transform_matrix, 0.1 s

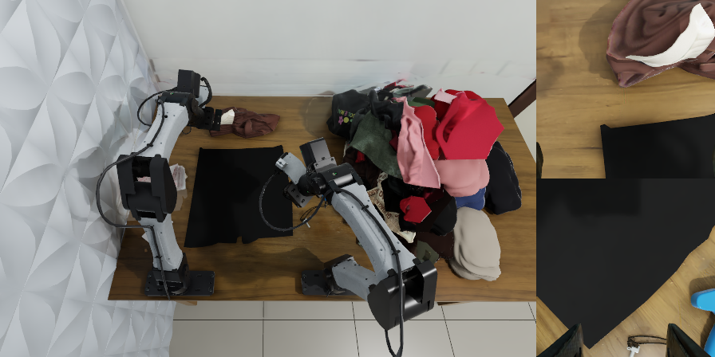R 235 -97 178, 31 37 -88, 76 -65 0, 49. L 489 187 164, 48 -3 -88, -12 -99 -3, 98. Camera -130 -20 935, 47 -1 -88, 0 -100 1
right matrix: 0.569 0.760 0.313 0.235 0.666 -0.650 0.367 -0.097 0.483 0.000 -0.876 0.178; gripper: 0.049
left matrix: 0.870 -0.116 0.480 0.489 -0.115 -0.993 -0.032 0.187 0.480 -0.027 -0.877 0.164; gripper: 0.098

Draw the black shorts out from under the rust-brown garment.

right matrix: 0.564 0.756 0.332 0.238 0.656 -0.654 0.377 -0.105 0.502 0.005 -0.865 0.195
left matrix: 0.860 -0.141 0.490 0.482 -0.123 -0.990 -0.068 0.192 0.495 -0.002 -0.869 0.187
